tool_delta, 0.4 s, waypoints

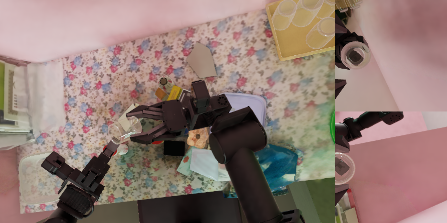R -206 548 32, -92 -34 -19, -29 26 92, 48. L -274 572 -22, 65 -35 68, 4 -87 -48, 69. Camera 870, -22 97 12, 98 22 0

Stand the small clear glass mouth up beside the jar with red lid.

R500500500500500500487 L503498555500500500501
